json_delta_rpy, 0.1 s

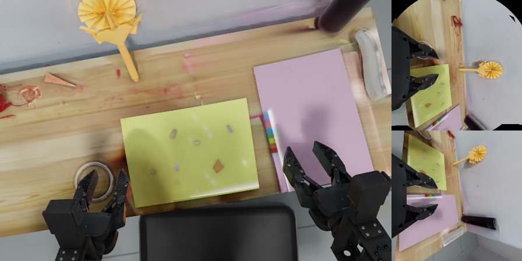R 317 -164 142, 71 25 -66, 18 -97 -18, 51. L 268 217 136, 70 0 -71, 4 -100 4, 51. Camera 301 5 852, 8 6 -100, 0 -100 -6

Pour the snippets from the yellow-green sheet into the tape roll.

{"right": {"position": {"x": -4.4, "y": 11.4, "z": -8.0}, "rotation": {"roll": 0.0, "pitch": 2.4, "yaw": 0.3}, "grip": 0.32}, "left": {"position": {"x": -4.5, "y": -2.9, "z": -7.3}, "rotation": {"roll": -0.5, "pitch": 2.9, "yaw": 0.9}, "grip": 0.32}}
